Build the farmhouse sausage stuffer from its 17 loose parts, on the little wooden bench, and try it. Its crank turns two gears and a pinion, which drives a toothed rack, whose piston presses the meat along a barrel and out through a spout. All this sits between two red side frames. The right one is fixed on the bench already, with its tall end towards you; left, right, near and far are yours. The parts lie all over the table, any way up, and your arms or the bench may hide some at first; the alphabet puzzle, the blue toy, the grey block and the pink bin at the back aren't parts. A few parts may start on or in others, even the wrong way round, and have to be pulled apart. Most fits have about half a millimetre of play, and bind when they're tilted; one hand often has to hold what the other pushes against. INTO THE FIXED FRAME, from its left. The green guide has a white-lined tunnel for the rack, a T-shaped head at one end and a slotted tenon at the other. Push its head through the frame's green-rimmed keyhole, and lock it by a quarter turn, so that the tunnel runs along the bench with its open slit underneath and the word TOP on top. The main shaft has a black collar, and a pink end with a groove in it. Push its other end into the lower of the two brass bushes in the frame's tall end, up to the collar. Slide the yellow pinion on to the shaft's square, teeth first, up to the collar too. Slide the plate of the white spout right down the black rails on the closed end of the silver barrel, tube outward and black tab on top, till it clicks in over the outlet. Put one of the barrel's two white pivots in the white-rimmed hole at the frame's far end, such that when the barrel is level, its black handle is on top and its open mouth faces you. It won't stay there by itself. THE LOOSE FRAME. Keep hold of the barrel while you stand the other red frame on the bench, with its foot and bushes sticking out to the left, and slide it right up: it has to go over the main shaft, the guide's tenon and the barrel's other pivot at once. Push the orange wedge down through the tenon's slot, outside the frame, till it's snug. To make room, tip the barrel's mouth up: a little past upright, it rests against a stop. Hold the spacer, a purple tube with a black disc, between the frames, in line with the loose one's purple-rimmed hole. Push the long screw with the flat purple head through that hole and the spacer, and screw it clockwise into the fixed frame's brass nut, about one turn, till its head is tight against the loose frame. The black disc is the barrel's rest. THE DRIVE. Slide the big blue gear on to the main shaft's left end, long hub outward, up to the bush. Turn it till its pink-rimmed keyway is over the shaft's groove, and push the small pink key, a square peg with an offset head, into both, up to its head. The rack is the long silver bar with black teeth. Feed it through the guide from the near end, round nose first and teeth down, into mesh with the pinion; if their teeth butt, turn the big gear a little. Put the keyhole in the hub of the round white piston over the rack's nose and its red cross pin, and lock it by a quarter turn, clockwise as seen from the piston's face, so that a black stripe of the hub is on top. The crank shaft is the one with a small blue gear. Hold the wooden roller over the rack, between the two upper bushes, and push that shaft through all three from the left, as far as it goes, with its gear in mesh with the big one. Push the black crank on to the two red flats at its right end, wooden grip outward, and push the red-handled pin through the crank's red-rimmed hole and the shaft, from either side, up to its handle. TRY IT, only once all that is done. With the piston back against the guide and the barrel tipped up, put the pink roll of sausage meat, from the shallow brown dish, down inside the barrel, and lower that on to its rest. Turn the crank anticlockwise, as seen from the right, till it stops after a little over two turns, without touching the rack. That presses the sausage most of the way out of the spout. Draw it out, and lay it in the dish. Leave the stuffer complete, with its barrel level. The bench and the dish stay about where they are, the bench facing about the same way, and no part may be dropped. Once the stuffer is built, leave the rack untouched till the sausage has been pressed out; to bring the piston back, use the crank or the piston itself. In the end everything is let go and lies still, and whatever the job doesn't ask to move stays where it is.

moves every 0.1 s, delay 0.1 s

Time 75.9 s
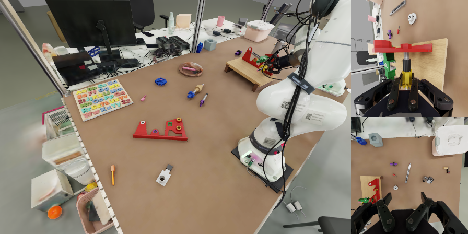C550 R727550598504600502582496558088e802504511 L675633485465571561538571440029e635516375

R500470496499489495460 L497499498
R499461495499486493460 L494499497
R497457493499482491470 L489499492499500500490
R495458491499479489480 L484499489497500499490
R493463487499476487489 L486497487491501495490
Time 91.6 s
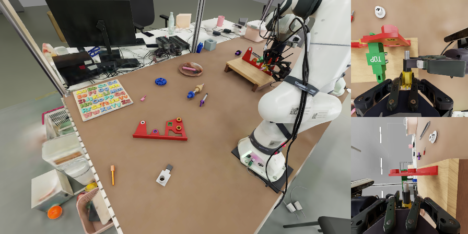C550 R683626481451505587502600495046e760528478 L673627475504600495549494413029e622515378

R494500505
R494500505
R495500503
R496500502
R497500500
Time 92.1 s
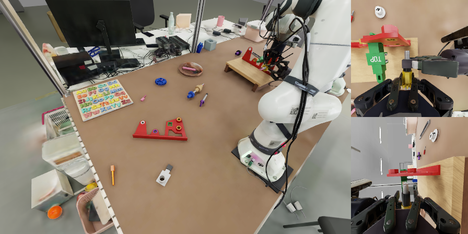C550 R682626483452505587501600495046e760528479 L673627475504600495549494413029e622515378

R498500499
hold
hold
hold
hold
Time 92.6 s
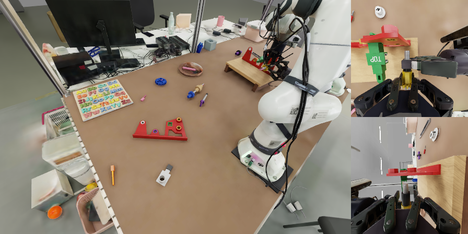C550 R681626483451505587501600495046e760528479 L673627475504600495549494413029e622515378

hold
hold
hold
hold
R500500500500501500460
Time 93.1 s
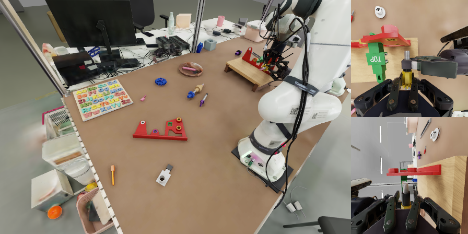C550 R681626483451505587502600496046e760528479 L673627475504600495549494413029e622515378

R500500500500501500460
R500500500500501500460
R500500500500501500466
R500500500500501500476
R500500500500501500476
